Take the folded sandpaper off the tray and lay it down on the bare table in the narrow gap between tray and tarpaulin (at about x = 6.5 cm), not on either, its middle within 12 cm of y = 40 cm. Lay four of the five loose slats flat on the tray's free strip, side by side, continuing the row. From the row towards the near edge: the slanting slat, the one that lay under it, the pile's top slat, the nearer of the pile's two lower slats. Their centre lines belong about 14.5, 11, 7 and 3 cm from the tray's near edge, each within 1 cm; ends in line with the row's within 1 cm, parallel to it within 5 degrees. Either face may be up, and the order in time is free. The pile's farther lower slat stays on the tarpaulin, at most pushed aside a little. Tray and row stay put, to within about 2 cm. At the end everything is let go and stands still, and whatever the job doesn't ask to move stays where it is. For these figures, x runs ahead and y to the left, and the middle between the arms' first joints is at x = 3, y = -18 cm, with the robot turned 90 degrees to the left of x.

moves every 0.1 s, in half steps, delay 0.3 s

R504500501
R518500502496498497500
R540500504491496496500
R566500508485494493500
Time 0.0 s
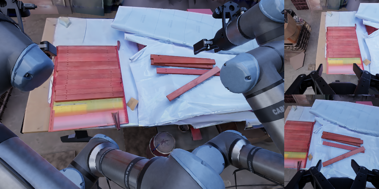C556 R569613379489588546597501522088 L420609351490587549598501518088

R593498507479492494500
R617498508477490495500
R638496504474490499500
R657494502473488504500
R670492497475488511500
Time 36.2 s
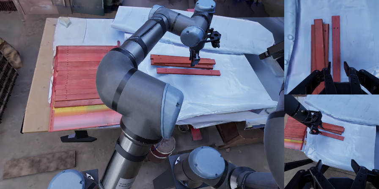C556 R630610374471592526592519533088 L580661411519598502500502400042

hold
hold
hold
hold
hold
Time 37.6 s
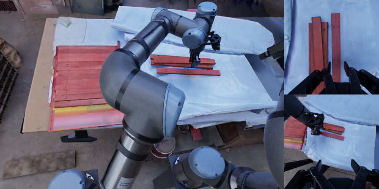C556 R630610374471592526592519533088 L581665411516599501500501400042

L500546500501500516500
L500536500499500512500
L502536500500500508500
L502534500
L502528500
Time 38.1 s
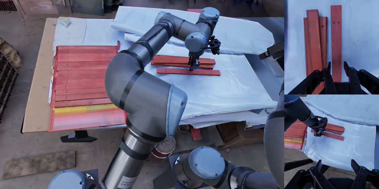C556 R630610374471592526592519533088 L581671411509600501500501400042

L502526500
L502526498
L502524498
L502522498
L502520498
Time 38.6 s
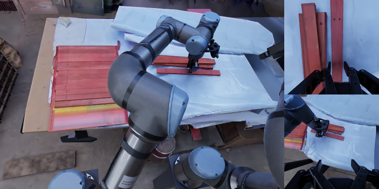C556 R630610374471592526592519533088 L581676411506600501500501400042

L502518500
L502514500
L500510500
L500508500500500502460
L500506498500500502460
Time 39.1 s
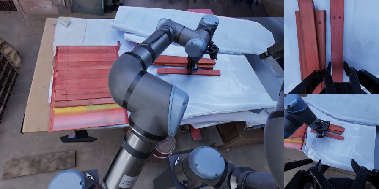C556 R630610374471592526592519533088 L581679411506600501500501400042

L500504498500500502460
hold
L500500500500500500464
L500500500500500500464
L500500500500500500464
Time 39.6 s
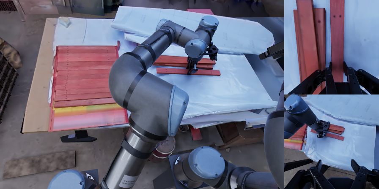C556 R630610374471592526592519533088 L581680411506600501500501400035

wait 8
L500494500
L500488500
L500476500
L502466500
L502456500
L502448500
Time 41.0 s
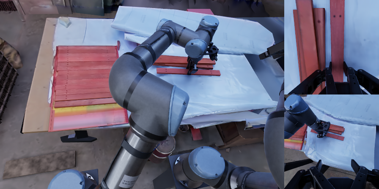C556 R630610374471592526592519533088 L581680411505600500500500400035

L500456500
L500466500
L500476500
L500484500
L500488502
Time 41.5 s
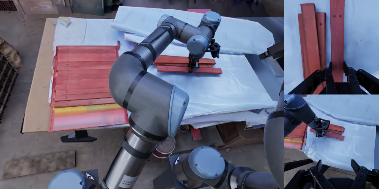C556 R630610374471592526592519533088 L581675411505600500500500400035

L500490502
L500494502
hold
hold
hold
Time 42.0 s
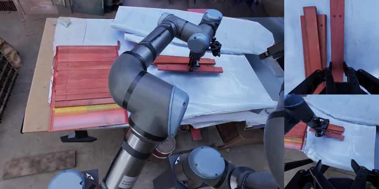C556 R630610374471592526592519533088 L581673411505600500500500400035

hold
L491502502
L463498509
L423494519502498500490
L370490528502496502490
L316486531502494502490
L263484528501492504490
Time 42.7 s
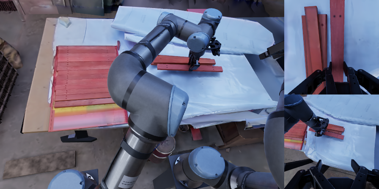C556 R630610374471592526592519533088 L580672412506600501500501400035

L219486517501490506490
L272490507501492504490
L247496488501492504490
L227502465501490506490
L280504466501492504490
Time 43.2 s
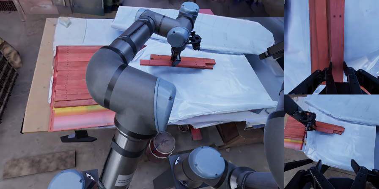C556 R630610374471592526592519533088 L552670416504600502503501400035

L253508440499492506490
L238516413499490506490
L289516423499492506490
L273526395499492506490
L270536368499492506490
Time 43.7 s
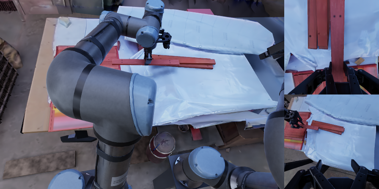C556 R630610374471592526592519533088 L515669412502600502507502400035

L319532389499494504490
L316540363497492504490
L324550347497492504490
L328560327497490505490
L340566317497490505490
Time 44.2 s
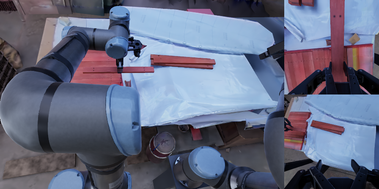C556 R630610374471592526592519533088 L481673397499600502511502401035

L364568320495490505490
L391566336495492503490
L418558362495494503490
L446544399
L467530434
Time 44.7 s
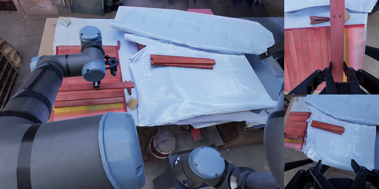C556 R630610374471592526592519533088 L456681373497600500516501401035

L482518461
L492510480
L496506491
L499504496
hold
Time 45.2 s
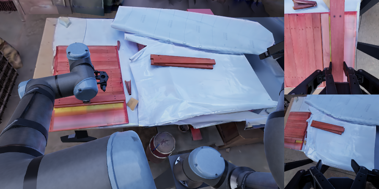C556 R630610374471592526592519533088 L448687358496600499518499402035

hold
hold
hold
hold
hold
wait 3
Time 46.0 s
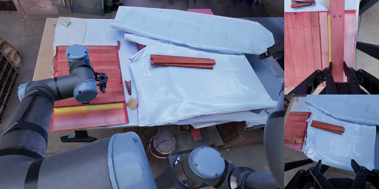C556 R630610374471592526592519533088 L447687357495600498518499402035

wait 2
L500512498
L500524498
L500536500
L500544500
L500548500
L500550500
L500544500
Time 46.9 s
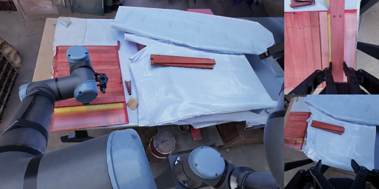C556 R630610374471592526592519533088 L447689357495600498518499402035

L500544498
L500546498
L500548498
L500550500
L500550500
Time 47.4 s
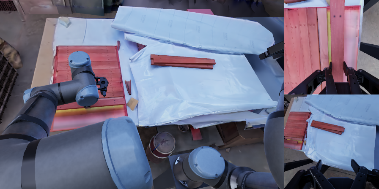C556 R630610374471592526592519533088 L447696357495600498518499402035

L500550500
L500544500
L500542498
L500542498
L500538498
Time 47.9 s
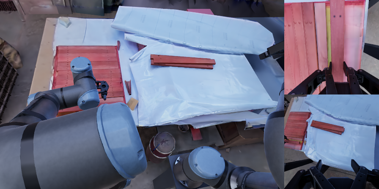C556 R630610374471592526592519533088 L447703357495600498518499402035

L500534500
L500526500
L500520500
L500512500506500501514
L500506498512500502507
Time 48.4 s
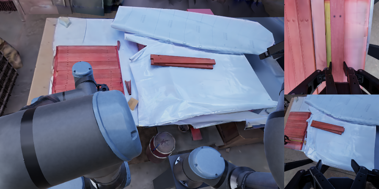C556 R630610374471592526592519533088 L447709357495600498518499402035

L500500500526500503507
L500496502538502506507
L498492510543502507505
L497492514545502509500
L496494520535502507500
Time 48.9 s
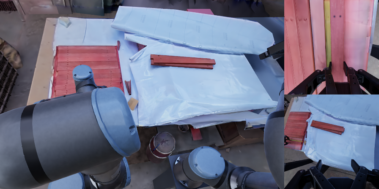C556 R630610374471592526592519533088 L447711357495600503518504402040

L495494522523500505500
L495496522514500503500
L496498520506500501500
L497498514
L498496510
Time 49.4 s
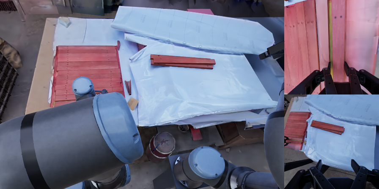C556 R630610374471592526592519533088 L447710360491597522517523404042

L499486506496500499500
L499476504488500498500
L500466500480500496500
L500458500477498495500
L500452498473498494500
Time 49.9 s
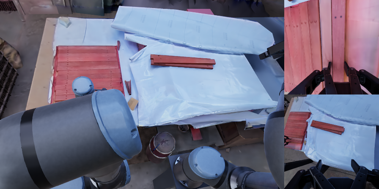C556 R630610374471592526592519533088 L446709362491597523517524405042

L500450498470498496500
L500460498476498497500
L500472498484500499500
L500482498490500498500
L500490500
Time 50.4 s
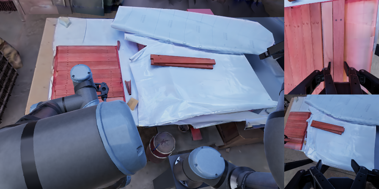C556 R630610374471592526592519533088 L446704362494599511518512402042

L500494500
hold
hold
hold
hold
